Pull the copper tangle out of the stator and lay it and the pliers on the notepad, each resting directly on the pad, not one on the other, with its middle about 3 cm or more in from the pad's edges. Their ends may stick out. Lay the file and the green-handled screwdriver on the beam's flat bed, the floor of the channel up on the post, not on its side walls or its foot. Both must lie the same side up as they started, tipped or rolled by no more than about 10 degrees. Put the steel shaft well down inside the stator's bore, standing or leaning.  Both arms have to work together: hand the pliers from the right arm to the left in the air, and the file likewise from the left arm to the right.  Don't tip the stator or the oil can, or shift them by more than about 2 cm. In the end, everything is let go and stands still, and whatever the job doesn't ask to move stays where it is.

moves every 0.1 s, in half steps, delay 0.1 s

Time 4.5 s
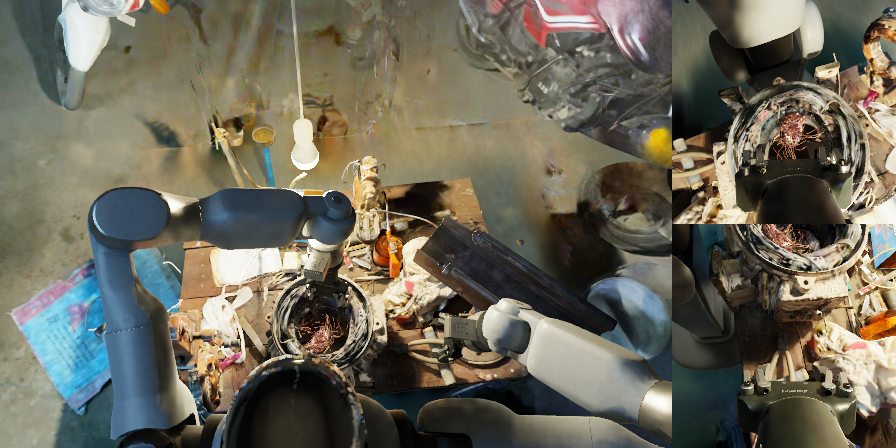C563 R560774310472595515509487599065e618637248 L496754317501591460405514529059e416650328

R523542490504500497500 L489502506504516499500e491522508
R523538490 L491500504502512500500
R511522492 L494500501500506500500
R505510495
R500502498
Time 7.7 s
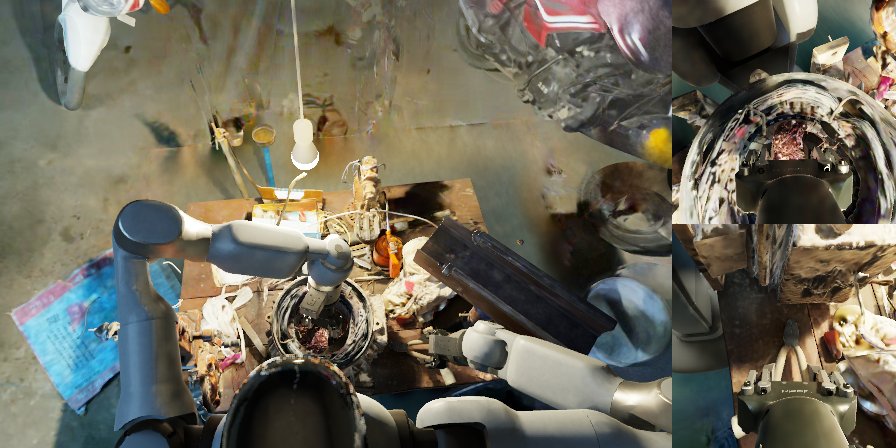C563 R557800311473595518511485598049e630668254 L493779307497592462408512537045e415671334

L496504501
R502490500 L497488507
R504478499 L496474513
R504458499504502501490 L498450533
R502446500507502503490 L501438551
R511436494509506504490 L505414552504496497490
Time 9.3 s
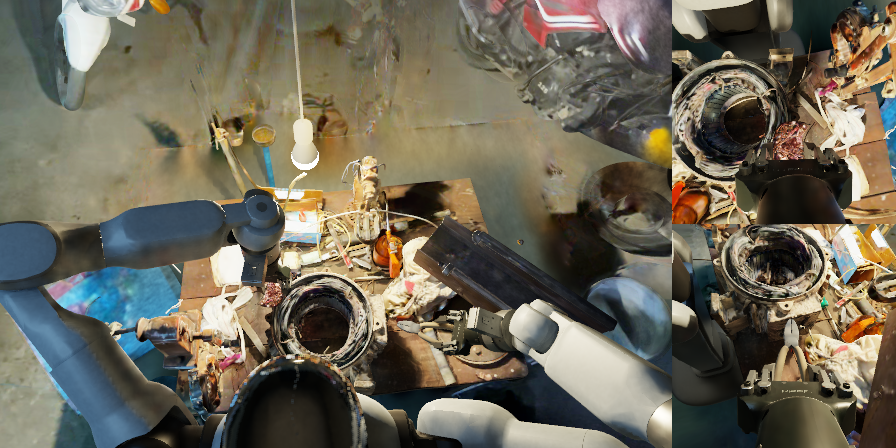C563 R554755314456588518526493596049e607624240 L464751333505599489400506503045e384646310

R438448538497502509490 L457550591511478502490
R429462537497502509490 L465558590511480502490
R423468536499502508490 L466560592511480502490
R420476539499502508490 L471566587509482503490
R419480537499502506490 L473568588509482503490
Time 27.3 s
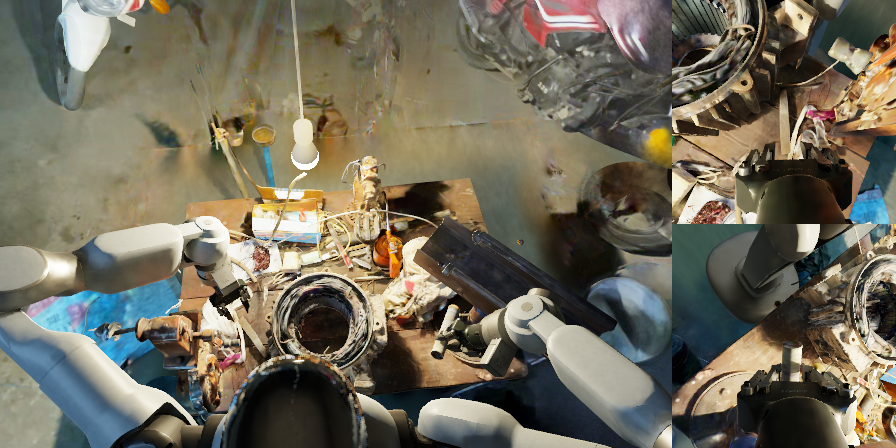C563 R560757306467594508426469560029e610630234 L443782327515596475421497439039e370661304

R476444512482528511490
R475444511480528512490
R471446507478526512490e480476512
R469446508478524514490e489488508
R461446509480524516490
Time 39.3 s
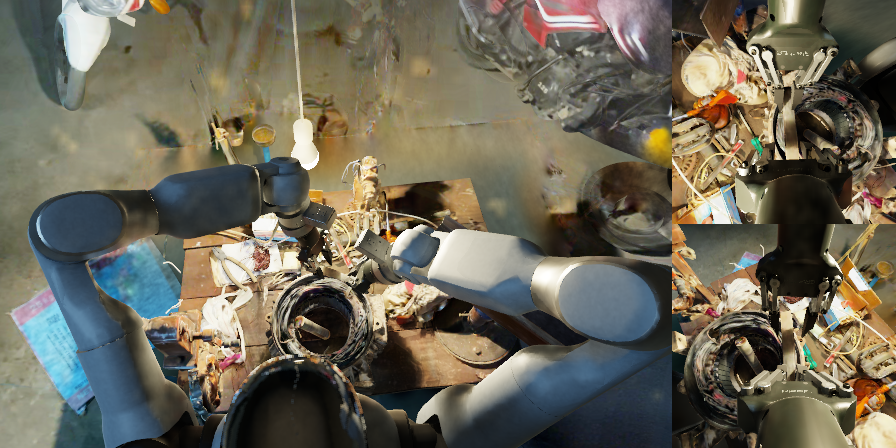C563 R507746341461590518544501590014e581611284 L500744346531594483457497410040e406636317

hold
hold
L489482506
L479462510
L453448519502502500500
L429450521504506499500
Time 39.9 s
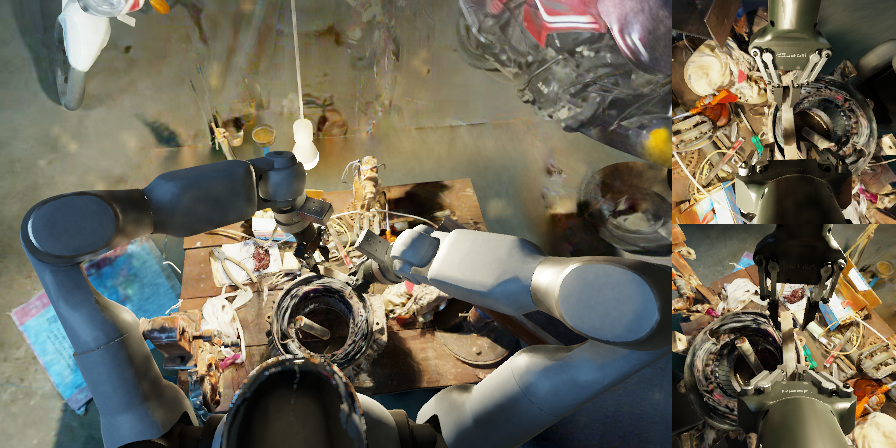C563 R507746341461590518544501590014e582611283 L495738347530594482456497410040e402634314

R517498493 L406460519504506501500
R534496486 L398466510504506501500
R557486476 L396472500504506499500
R572476471500504500490 L398474496504508499500
R588462470500506500490 L409478492502508502500
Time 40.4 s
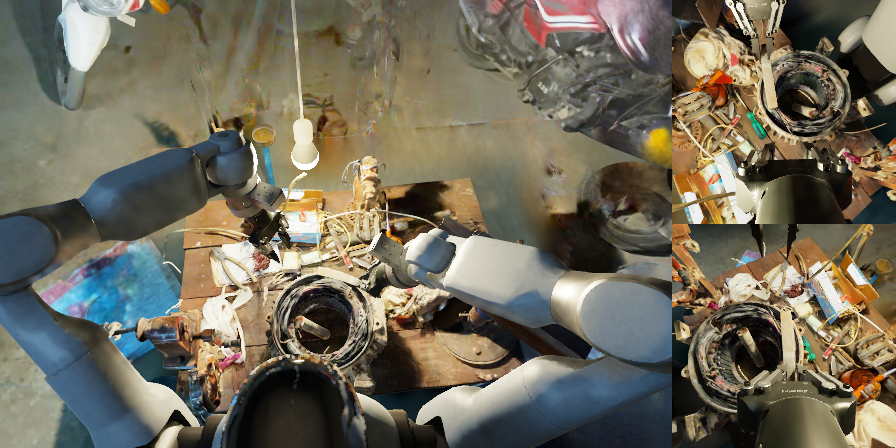C563 R517744337461590518544501590014e587612272 L470730350529594484451501413040e387633303

R594454469500506500490e560514371 L421480492502506502500
R597446472502508502490e545516364 L435482491502504500500
R593442473502508502490 L446484492502504500500
R593438473500508500490 L460488493
R593434477500510500490 L471492495e498482476
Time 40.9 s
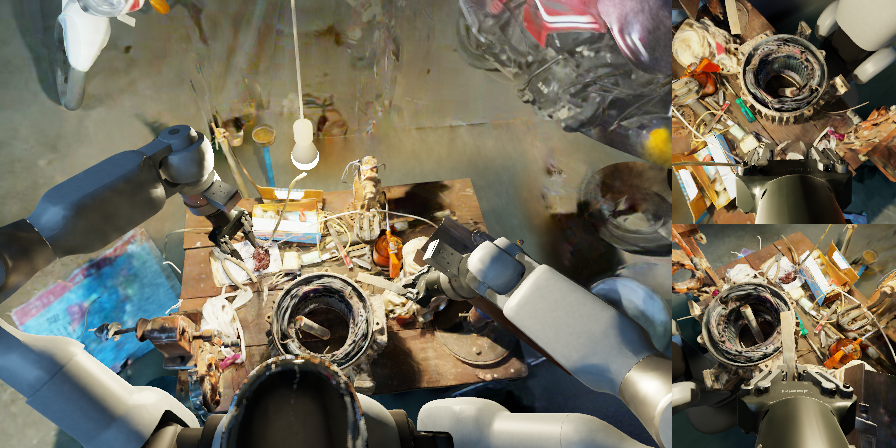C563 R540731328461590518547502588014e595614243 L454725348528595485447502415040e378633294

R596434479502510500490 L485496497e509476484
R597436476504510499490 L494498499
R602446478502510500490
R606456479502508500490
R610468480502508500490 Le517478493
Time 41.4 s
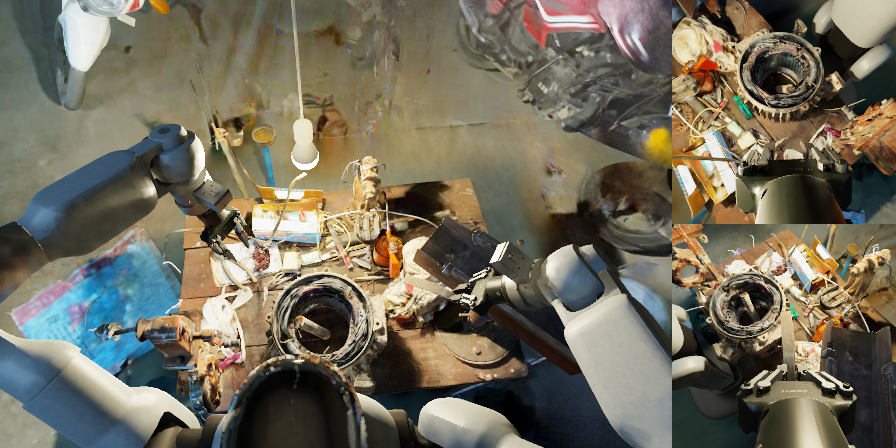C563 R564717321463591521552502586014e591617221 L452725348527595485447502415040e379630291

R614474477502508500490 Le521474492
R614480477502508500490
R616482479502508500490e512522477
R616488479502508500490e520522486
R615492481502508502490 Le521476494
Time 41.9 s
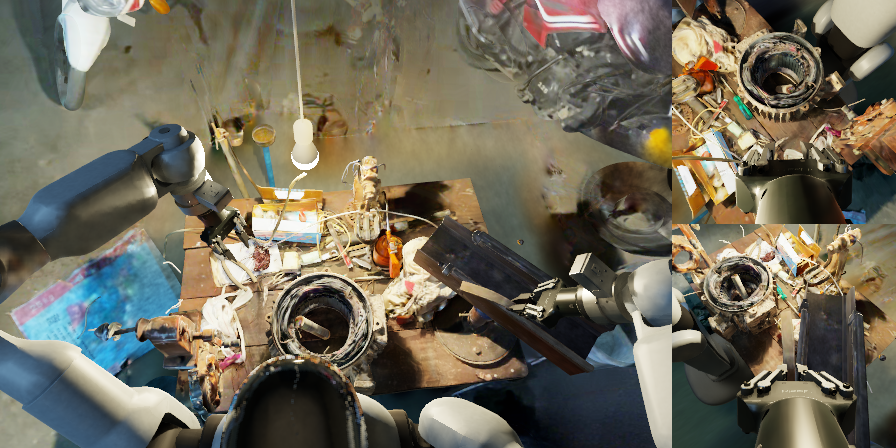C563 R592713314464591523556501583014e592621215 L452725348528595485447502415040e381628290

R612498480500508502490 Le523472492
R610504480500506502490
R598514482500506500490
R587520486e518504521
R563528489e514498522 Le519480494
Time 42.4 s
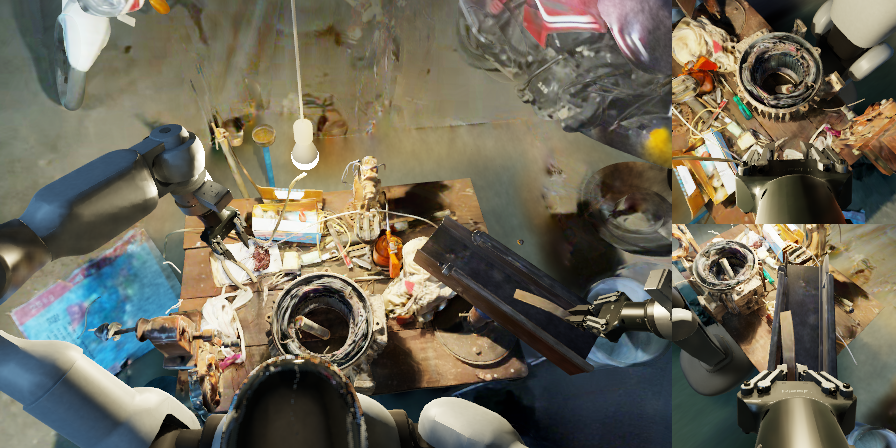C563 R617715310465590525559501581014e598625216 L452725348527595485447502415040e383625290

R549534489500504500490 Le521476494
R527534493
R514530498
R504516499e500494512
R500506500e496490511
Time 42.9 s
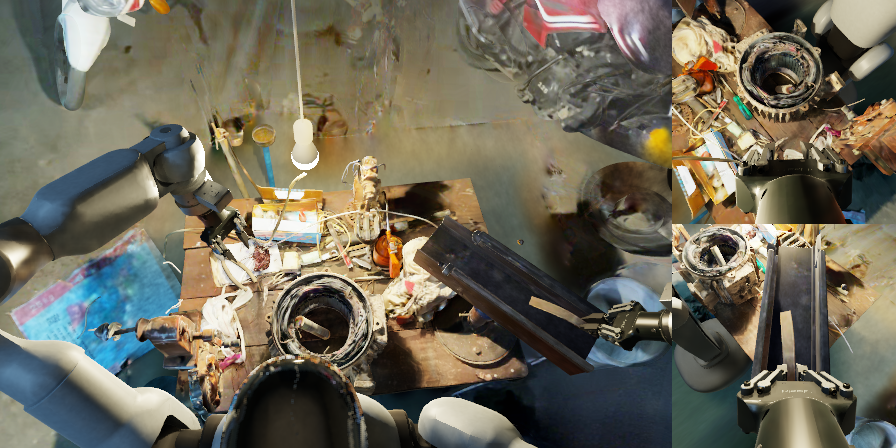C563 R624722308465590526560500580014e600626219 L452725348527595485447502415040e385623289

hold
hold
hold
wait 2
R500506500
R500512500
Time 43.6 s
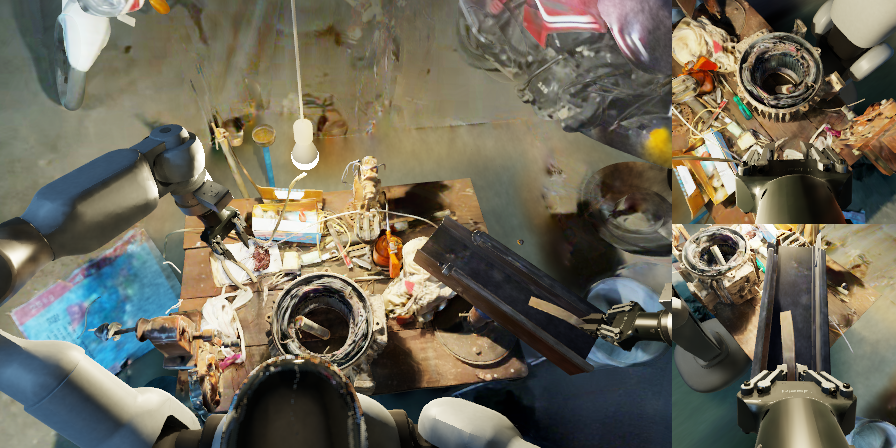C563 R624722308465590526560500580014e600625220 L452725348528595485447502415040e385623289

R500524500
R498532500
R496536501e507498515
R496538501e505498517
R498538498498502502490
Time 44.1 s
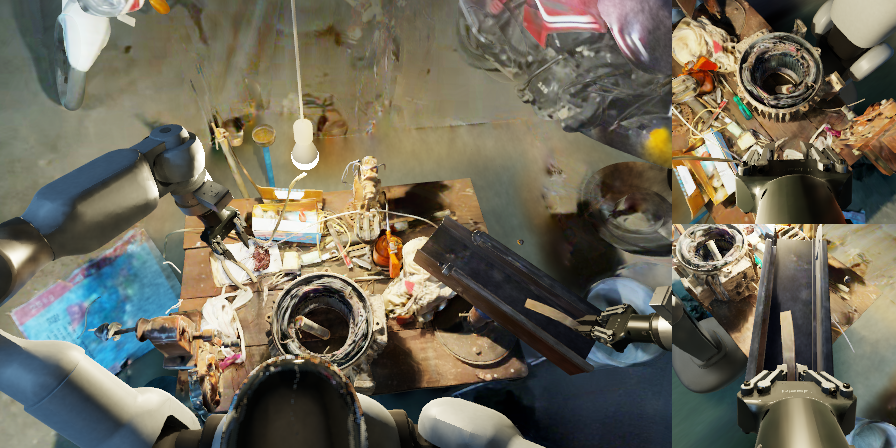C563 R624729309465590526560500580014e602625221 L452725348528595485447502415040e385623289

R497536496
R500530498
R498524498
R498518498
R498514498
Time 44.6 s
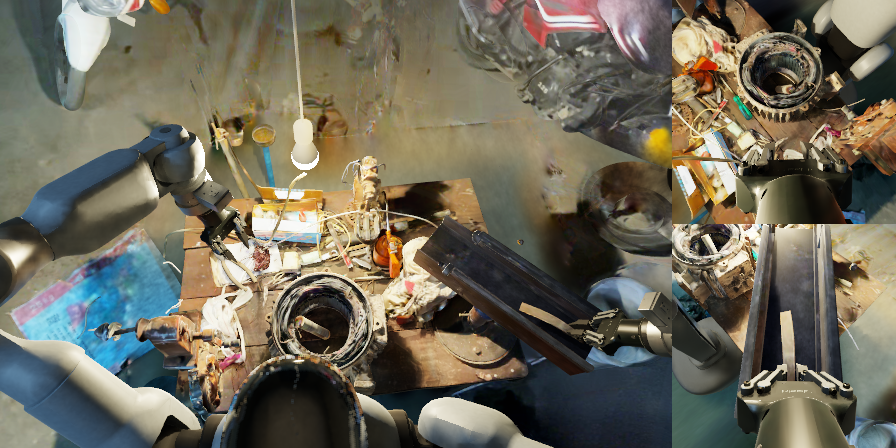C563 R624736309465590526561501579014e603626223 L452725348528595485447502415040e385623289

R498508500
R498506500
hold
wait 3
R500502500500500500514
R500502500500500500514
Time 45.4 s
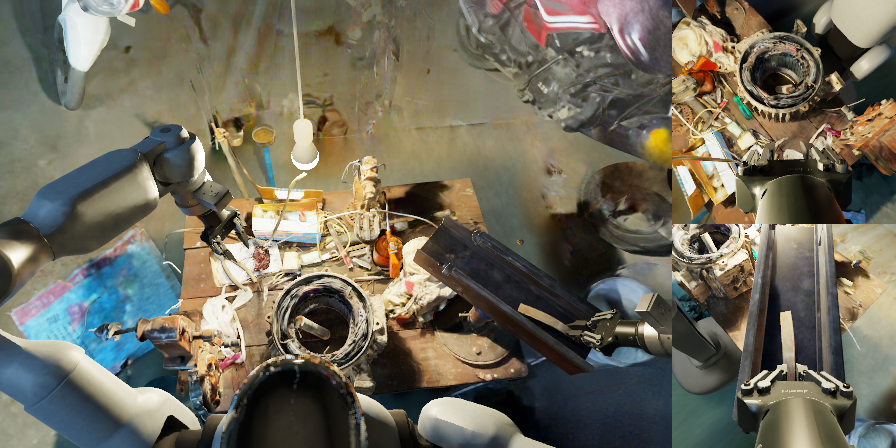C563 R624737309465590526561501579015e604627223 L452725348528595485447502415040e385623289

R500502498500500500512
hold
hold
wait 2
R500474500
R500452500
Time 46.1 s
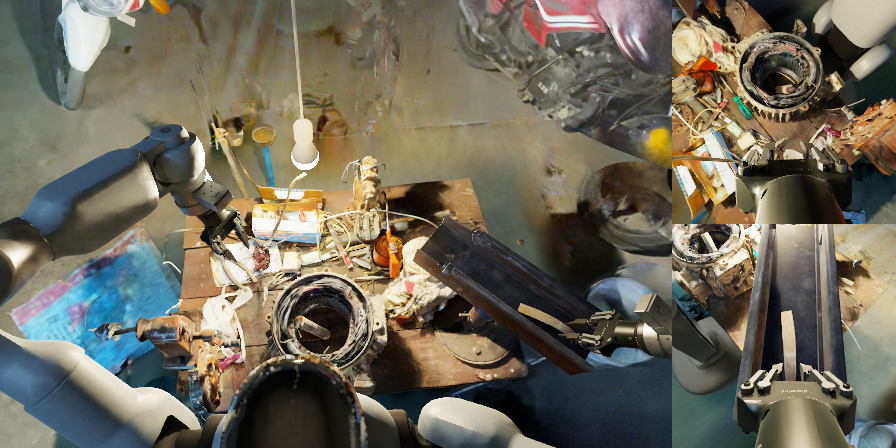C563 R623736308464590525561502580026e603626223 L452725348528595485447502415040e385623289

R497422509
R490406512500498498500
R464412527499494496500
R438428542497492496500
R412454550494488499500e473464533
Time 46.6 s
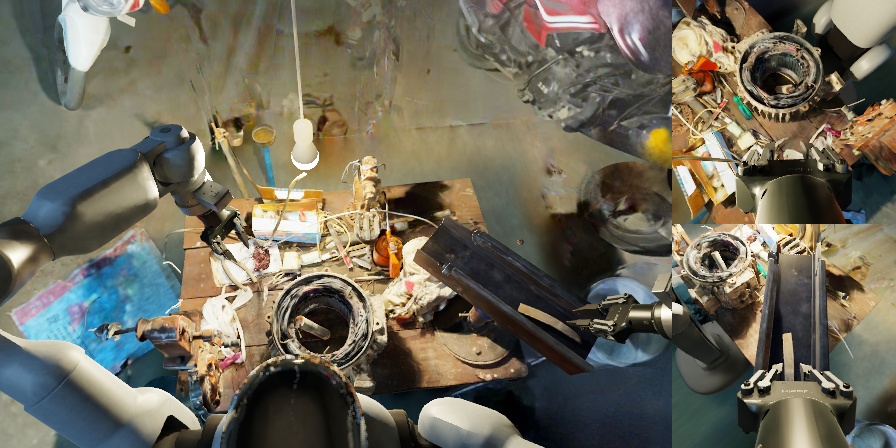C563 R616716313465590524558501581026e597620223 L452725348528595485447502415040e385623289

R404474556494488499500e480466544
R400490555494486499500
R398496555493486497500
R396500555493486497500
R396504555493486497500
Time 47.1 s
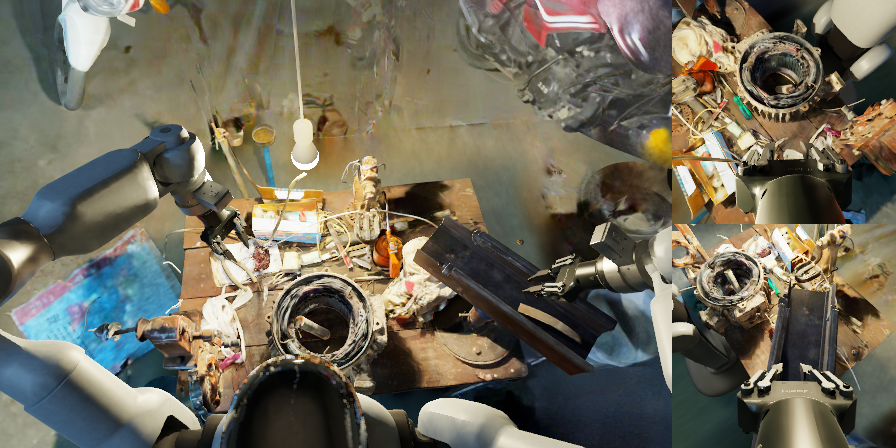C563 R592712328464592516550504587026e593614235 L452725348528595485447502415040e385623289

R398508555492486499500
R398510555491486497500
R400512555493486497500
R398514553493484497500e493494583
R399520551491484497500e490498593
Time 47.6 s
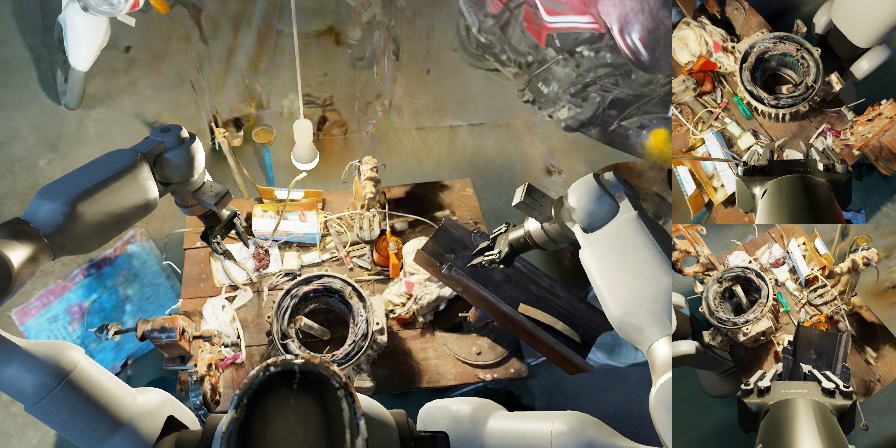C563 R566714342464593506539509592026e590610254 L452725348528595485447502415040e385623289

R397524551491484497500
R403538546491482496512
R405550539489480494512
R410564530487478494508
R414572528487478494500e464528616
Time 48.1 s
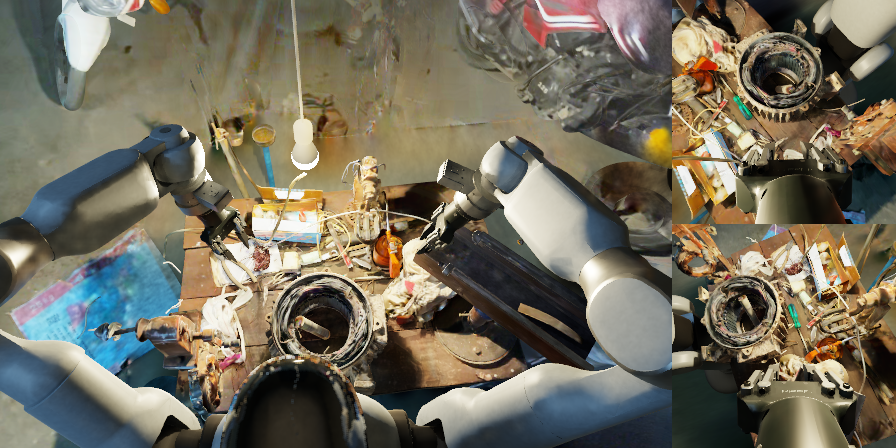C563 R542724352468594493524516596037e582611279 L452725348528595485447502415040e385623289

R415578525487478496500e466538614
R415578525489478498500
R417580525489480498500
R417580525489482496500
R419584527491484497500
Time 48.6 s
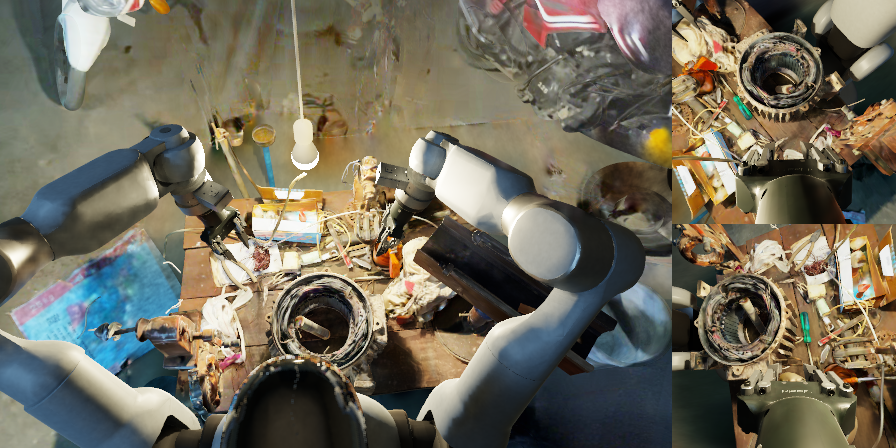C563 R522744358474594478508525597037e570622306 L452725348528595485447502415040e385623289

R422584528491484497500e466584594
R428588527490488500500e478598589
R424588528489492504500
R435592524488494502500
R439594523490496502500e473608564
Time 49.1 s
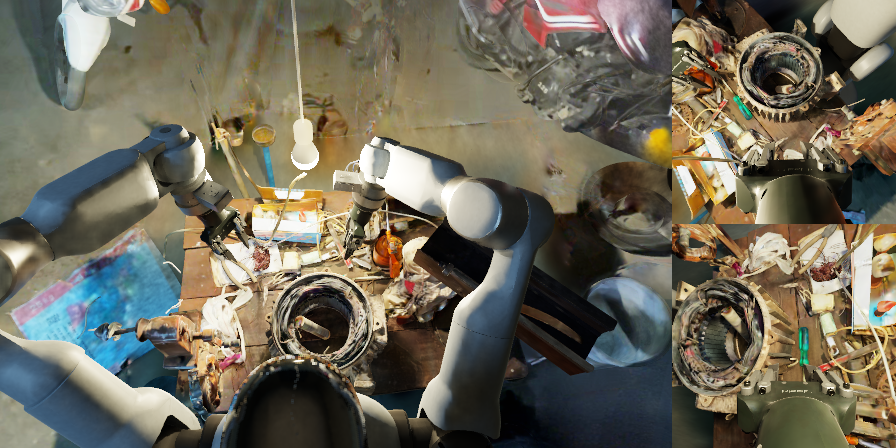C563 R504766364477592468498533594037e560641326 L452725348528595485447502415040e385623289

R449586519492500501500e491606550
R452578513493504505500
R465564506494504503500
R473556499
R481540497e510548510
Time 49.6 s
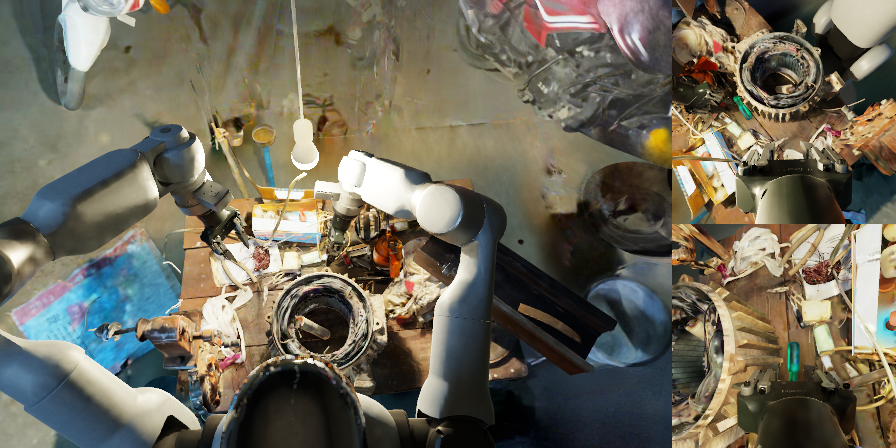C563 R495784367475590463498538593037e555661335 L452725348528595485447502415040e385623289

R487530494e520544509
R489514496
R496504499
hold
hold
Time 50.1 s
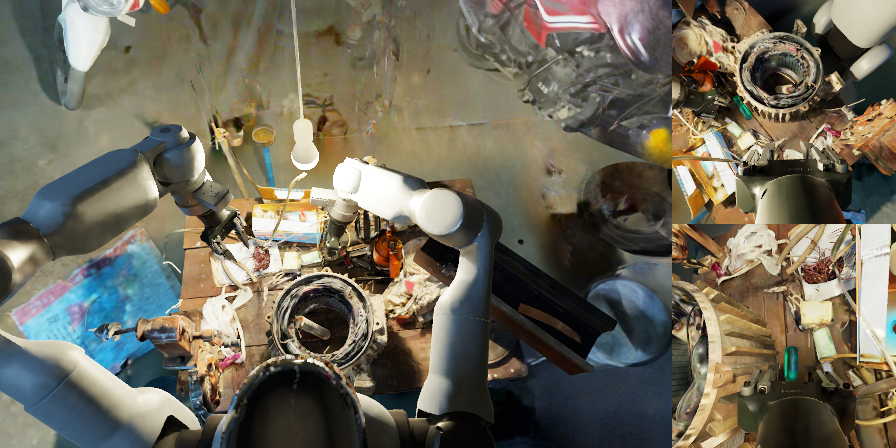C563 R493788366475590463498538593037e556667337 L452725348528595485447502415040e385623289

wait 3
R502506498
R506512497
R506524491502498498500
R508530486503496495500
R505536481501496496500e509524503
R501538482501496496500e509530504
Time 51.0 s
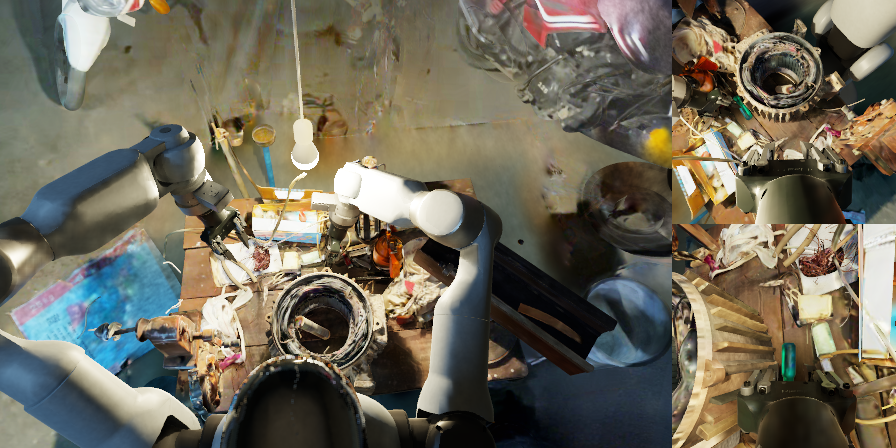C563 R495794365479591465498535593037e557669337 L452725348528595485447502415040e385623289

R495534483
R493530483
R496528487
R496524487
R494516491
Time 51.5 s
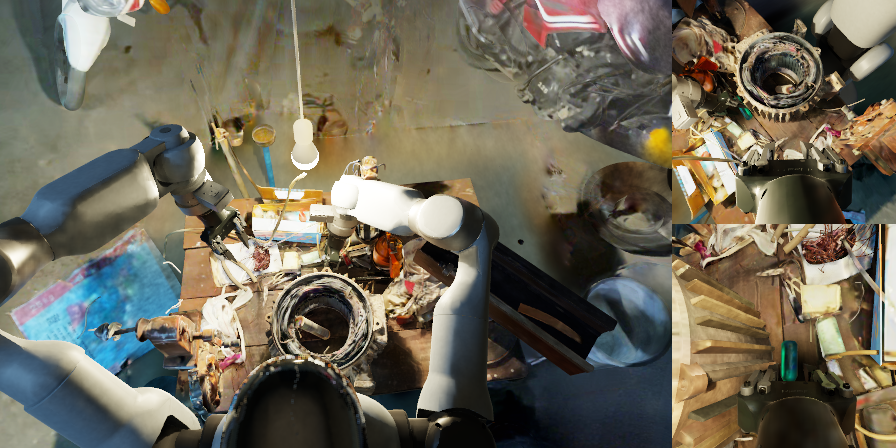C563 R494801362479591465498535593037e558674338 L452725348528595485447502415040e385623289

R495512493
R497506494
R497502496
R498500498500498500463
R498500498500498500463
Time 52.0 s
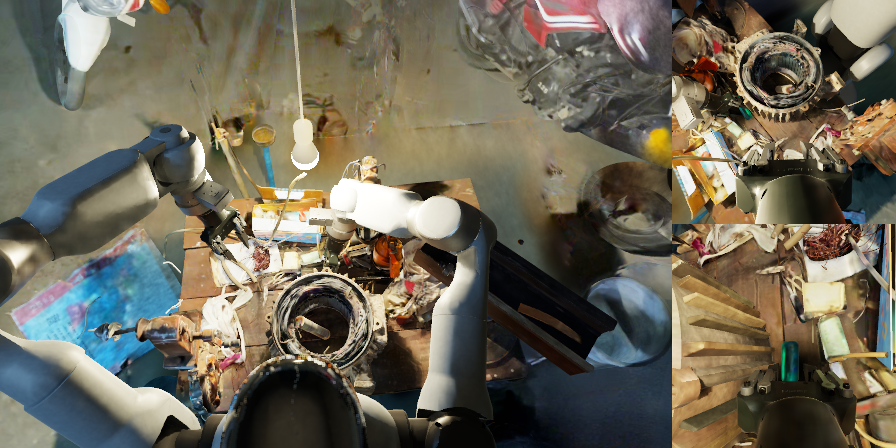C563 R494803361479591465498536593027e558675338 L452725348528595485447502415040e385623289

R498500498500498500474e508508499
R498500498500500500475e508508499
R498500498500502500475
hold
hold
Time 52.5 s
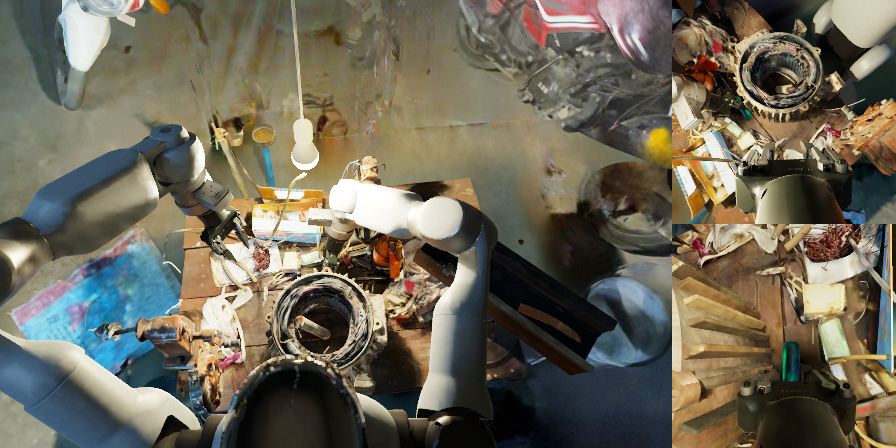C563 R493803361479591465498535594027e558676338 L452725348528595485447502415040e385623289

hold
hold
hold
hold
R490488500499500506490
R478476502500502510490
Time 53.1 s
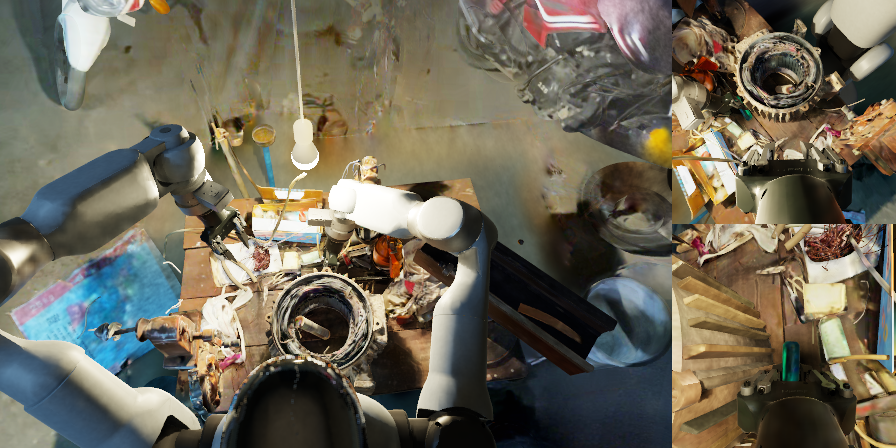C563 R493802361479591465497535594027e560676337 L452725348528595485447502415040e385623289

R466456512501506518490
R459444522502510524490
R461436533505518528490
R464432539505524528490
R465420533509526527490
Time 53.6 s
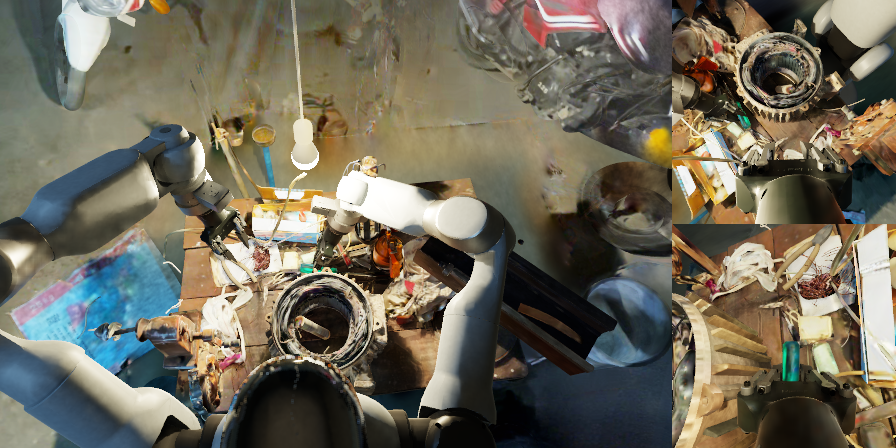C563 R484789367457586471502533594027e569672335 L452725348528595485447502415040e385623289

R465410529512524524490
R465396510513518518490
R467388500517512513490
R481382493515506505490
R494382491512502500490e512404463
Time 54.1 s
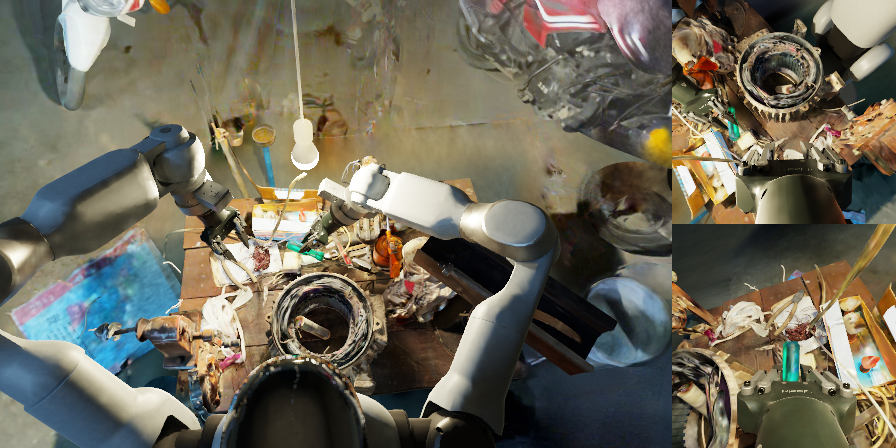C563 R477764371443581489514522597027e582662327 L452725348528595485447502415040e385623289

R511384502509498492490e489390463
R528390509508494486490
R544394517505496483490
R555398523503496481490e466404457
R565406523500498480490e455402455
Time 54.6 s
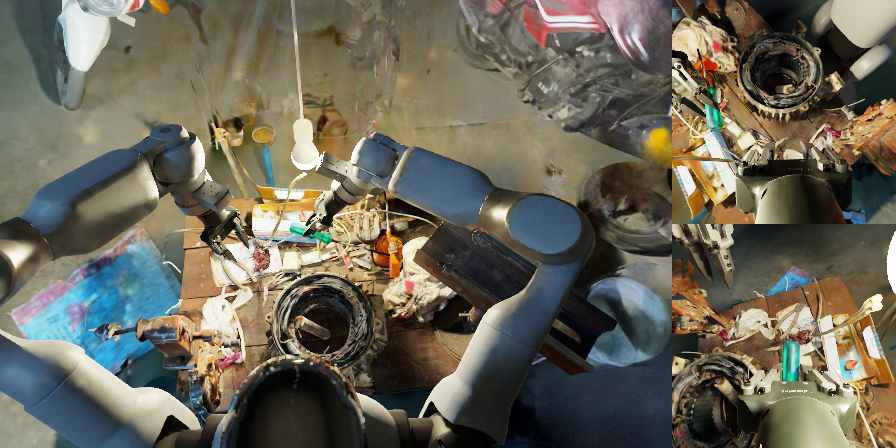C563 R484738371452587489512518598027e581641318 L452725348528595485447502415040e385623289

R574412525502498477490
R587422519498502480490
R590428512497506482490
R600444504495512485490e485440448
R603452496496514489490e488442443
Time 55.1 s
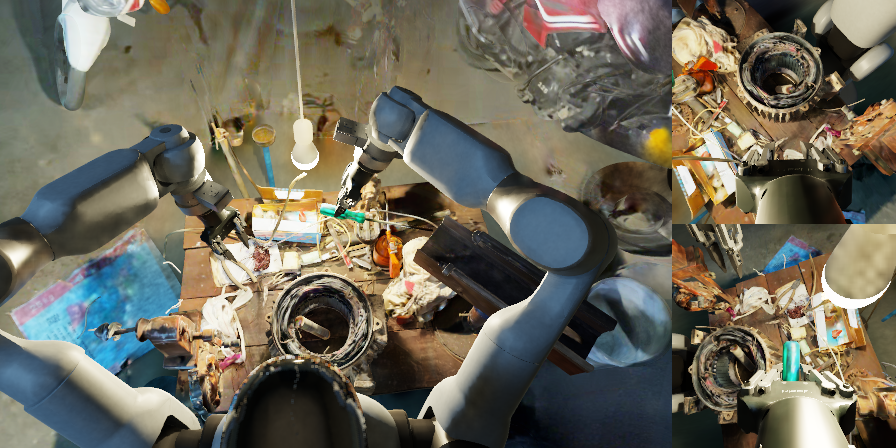C563 R505719373467593487517520597027e576625308 L452725348528595485447502415040e385623289

R614470488496516489490
R612480478495520493490
R610490468491522497490
R607494464492522499490e524474443
R605500465492522501490e512474445
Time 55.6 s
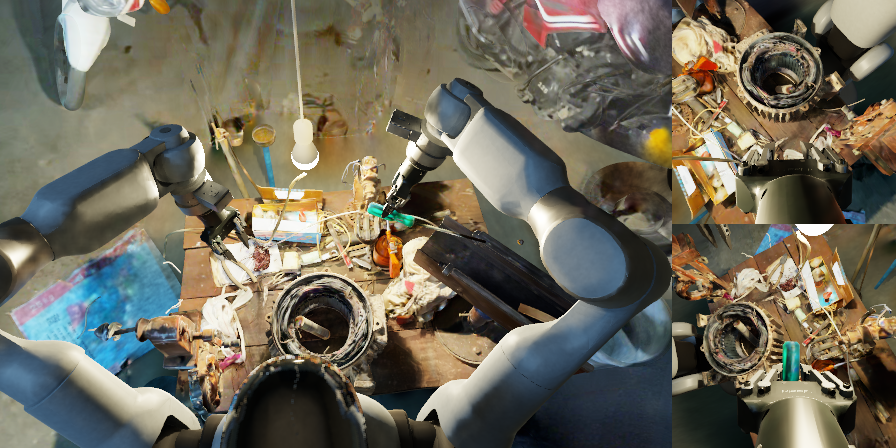C563 R532715367469594486534524591027e582618295 L452725348528595485447502415040e385623289

R607502464492522499490
R594504467490520502490
R583504473492516503490
R567502480492510503490e494490487
R556498484492508503490e479486498
